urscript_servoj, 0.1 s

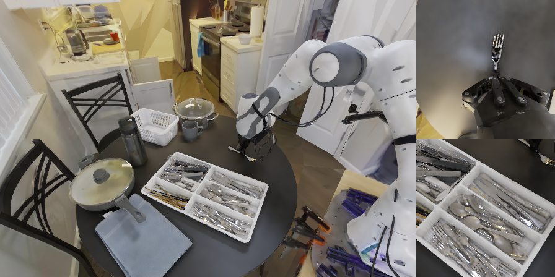R joints -18 47 2 -108 -3 155 -13, 592 -163 19, 0 0 -100, 0 100 0, 5. Camera 194 559 793, 51 -57 -64, -76 -65 -2
servoj([-0.3131, 0.8151, 0.0383, -1.8861, -0.0518, 2.7023, -0.2220])
rq_move(239)

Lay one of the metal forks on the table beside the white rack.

servoj([-0.3122, 0.8154, 0.0372, -1.8860, -0.0517, 2.7024, -0.2220])
rq_move(255)
